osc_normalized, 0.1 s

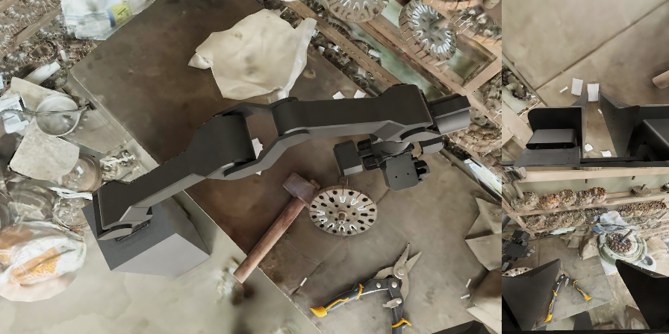R 351 -237 276, 75 -3 -66, -2 -100 2, 86. L 497 79 20, 18 -5 -98, -94 29 -19, 14. Camera 148 3 749, 15 25 -96, 86 -51 0

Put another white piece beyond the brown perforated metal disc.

[0.000, 0.000, 0.000, 0.000, 0.000, 0.000, -1.00, 0.005, 0.001, -0.005, 0.002, -0.004, 0.002, 0.78]
